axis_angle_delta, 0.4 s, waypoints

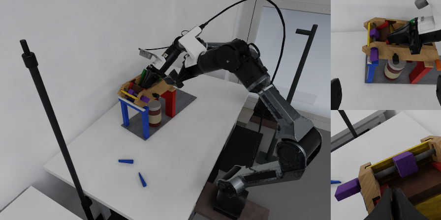R 443 118 248, 31 76 -58, 84 -50 -21, 0. L 259 204 404, 77 -26 -58, -17 -97 19, 88. Camera -27 787 775, 38 -68 -63, -87 -49 0

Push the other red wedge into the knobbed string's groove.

right position: -0.4 -2.1 1.4
left position: 0.0 0.0 0.0; gripper: 8.8
